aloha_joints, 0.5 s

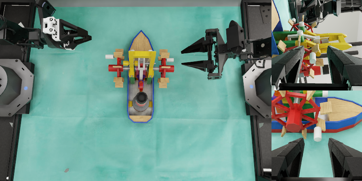R joints -36 0 73 -40 -57 11, 88 -158 101, 1 94 -34, 100 -1 0, 31. L joints 56 18 68 -126 92 91, 146 167 139, 3 -100 6, -7 6 100, 32. Camera -133 2 687, 19 1 -98, 1 -100 -1
[0.982, 0.316, 1.184, -2.191, 1.609, 1.583, 0.50, -0.637, 0.007, 1.282, -0.699, -0.986, 0.185, 0.48]

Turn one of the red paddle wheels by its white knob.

done
